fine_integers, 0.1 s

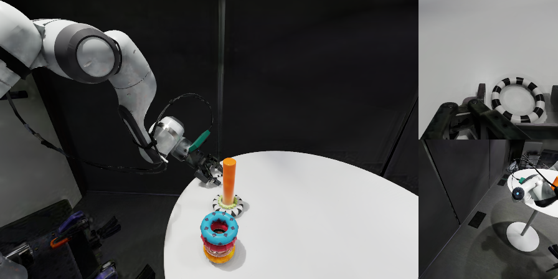R 678 -47 13, 37 -78 -50, -90 -43 0, 77. Camera 186 -484 542, 61 63 -47, 72 -70 -1
67809,-4739,1330,19740,-12529,11369,7682

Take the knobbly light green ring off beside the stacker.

67298,-4169,2045,19652,-12587,11353,7871
